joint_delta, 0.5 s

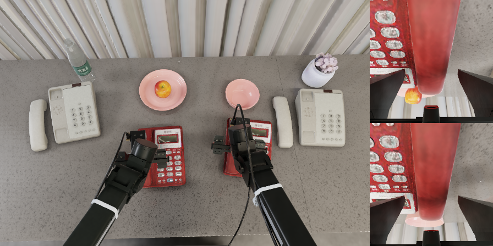R joints 15 100 75 -33 11 16, 433 -162 78, 54 -5 -84, 7 100 -1, 83. L joints -23 93 67 -37 -13 -24, 378 147 75, 53 6 -85, -11 99 0, 81. Camera 152 5 892, 39 1 -92, 4 -100 1

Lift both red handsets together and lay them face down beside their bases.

R500505495507499500426 L500505496506498501425
